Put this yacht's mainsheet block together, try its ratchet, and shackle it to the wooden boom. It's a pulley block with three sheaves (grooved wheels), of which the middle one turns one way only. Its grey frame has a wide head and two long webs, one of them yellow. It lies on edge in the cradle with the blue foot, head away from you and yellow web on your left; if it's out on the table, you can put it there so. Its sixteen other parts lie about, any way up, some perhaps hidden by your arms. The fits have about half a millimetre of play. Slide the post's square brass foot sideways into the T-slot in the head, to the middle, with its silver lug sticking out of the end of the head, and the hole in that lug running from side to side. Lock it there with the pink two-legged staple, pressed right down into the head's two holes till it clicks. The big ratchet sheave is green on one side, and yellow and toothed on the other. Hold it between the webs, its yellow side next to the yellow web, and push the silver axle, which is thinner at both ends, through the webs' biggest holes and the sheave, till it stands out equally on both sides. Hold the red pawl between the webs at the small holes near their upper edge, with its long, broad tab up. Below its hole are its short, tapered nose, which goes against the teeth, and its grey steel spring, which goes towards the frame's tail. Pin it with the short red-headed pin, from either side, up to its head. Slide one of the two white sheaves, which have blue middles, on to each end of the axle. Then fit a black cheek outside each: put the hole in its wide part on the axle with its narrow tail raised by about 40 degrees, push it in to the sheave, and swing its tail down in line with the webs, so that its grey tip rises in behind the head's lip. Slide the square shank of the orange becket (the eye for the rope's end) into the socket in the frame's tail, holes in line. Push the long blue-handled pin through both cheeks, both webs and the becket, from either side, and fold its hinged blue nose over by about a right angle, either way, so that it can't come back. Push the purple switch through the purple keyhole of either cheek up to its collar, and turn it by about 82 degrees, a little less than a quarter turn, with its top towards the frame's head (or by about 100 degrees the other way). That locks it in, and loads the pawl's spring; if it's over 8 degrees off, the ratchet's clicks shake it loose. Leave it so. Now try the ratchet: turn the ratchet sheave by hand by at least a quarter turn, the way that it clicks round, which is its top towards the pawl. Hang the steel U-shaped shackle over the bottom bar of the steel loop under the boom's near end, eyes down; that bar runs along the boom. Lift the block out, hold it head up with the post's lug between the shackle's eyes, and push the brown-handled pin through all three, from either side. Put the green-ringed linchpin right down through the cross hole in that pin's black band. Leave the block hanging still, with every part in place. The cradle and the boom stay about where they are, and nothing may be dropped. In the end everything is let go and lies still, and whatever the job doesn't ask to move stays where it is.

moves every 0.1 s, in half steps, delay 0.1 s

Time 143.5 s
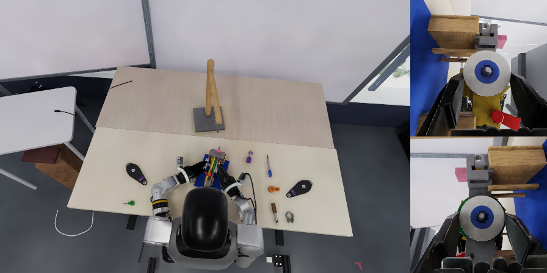C561 R516739347448503585499600497049e538739262 L508740350587503549501400504049e464740287

L512500493
L504500498
hold
L496500500
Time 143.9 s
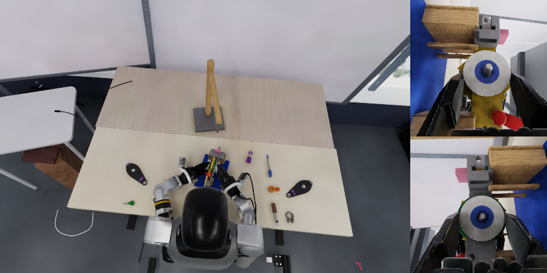C561 R516739347448503585499600497049e538739262 L510740349588502548500400504049e466740287

L496500500
L496500500
L496500500
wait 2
Re502500502 Le494500498
L504500498
Re500500502 L504498496e495502492
Re500500502 Le491502493
L508498493500498500490
